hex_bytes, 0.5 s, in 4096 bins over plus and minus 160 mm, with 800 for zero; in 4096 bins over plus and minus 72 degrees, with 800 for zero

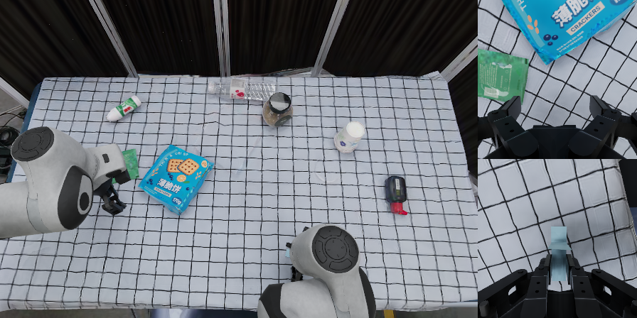R 140 797 36, 0 100 1, -32 1 -95, 18. L -334 773 199, 3 100 1, 43 0 -90, 85. Camera 858, -1 94 35, 100 1 0

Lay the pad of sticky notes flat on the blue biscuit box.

5A77095F07F680082EFFF6CF6A080A7F380697E000
